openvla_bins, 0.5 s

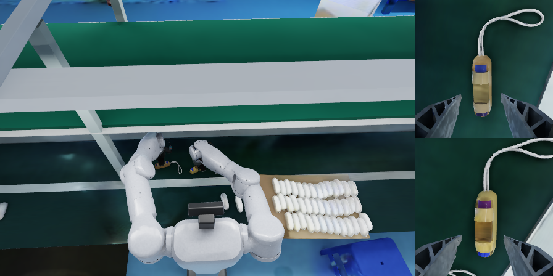R -59 165 1489, -8 43 90, 45 82 -35, 43. L -281 140 1499, -2 48 88, 26 85 -46, 43. Camera 1390, 0 -55 -83

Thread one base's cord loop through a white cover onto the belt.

137 121 112 124 123 112 186 136 122 115 131 133 142 135
